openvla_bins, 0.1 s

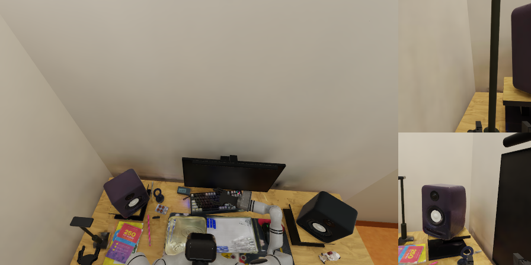R 83 360 995, -91 -11 39, 34 -73 59, 61. L -583 618 936, -24 -55 80, 97 -8 23, 62. Camera 1289, 2 -68 -73

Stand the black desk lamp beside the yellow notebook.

128 128 128 128 128 128 254 128 129 126 128 128 128 255
